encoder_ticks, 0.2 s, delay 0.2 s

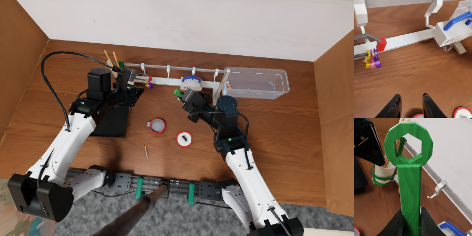R joints 22 63 44 4 -32 -29, 309 -41 299, 59 78 -23, 79 -49 36, 13. L joints -8 73 56 -25 26 -2, 352 131 238, 63 -51 -59, -42 -86 30, 18. Camera 17 -44 871, 34 2 -94, 10 -100 1
2299,2764,2546,2098,1682,1719,13,1960,2879,2688,1763,2342,2025,18

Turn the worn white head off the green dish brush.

2288,2563,2404,2384,1479,1636,0,1912,2954,2996,1370,2662,2098,17
